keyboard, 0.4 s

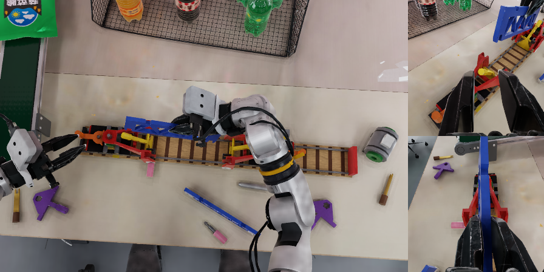R -58 680 202, -87 49 -3, 4 14 99, 8. L -242 667 166, 75 35 56, 62 -8 -78, 21. Camera 850, 0 97 26, 100 0 0

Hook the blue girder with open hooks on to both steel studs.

R> d18 f37 w17 i4 l10 x8
